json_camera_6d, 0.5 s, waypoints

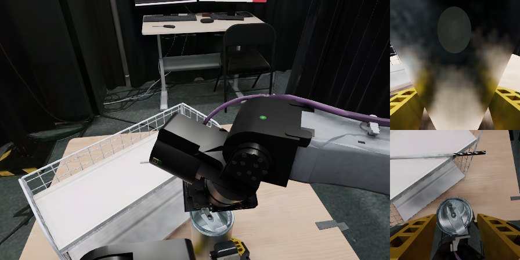R 36 117 452, -5 35 94, 99 -6 8, 61. L 37 267 560, -23 -57 79, 97 -14 19, 86. Camera 595, -1 -80 -60
{"right": {"position": [0.036, 0.117, 0.452], "rotation": [-0.087, -0.936, 0.341, 0.995, -0.064, 0.081], "gripper": 0.061}, "left": {"position": [0.037, 0.267, 0.560], "rotation": [-0.002, -0.809, -0.588, 0.973, -0.137, 0.185], "gripper": 0.086}}

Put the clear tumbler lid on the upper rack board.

{"right": {"position": [0.032, 0.122, 0.457], "rotation": [0.242, -0.869, 0.433, 0.970, 0.207, -0.126], "gripper": 0.084}, "left": {"position": [0.038, 0.265, 0.561], "rotation": [0.007, -0.815, -0.580, 0.975, -0.122, 0.184], "gripper": 0.060}}
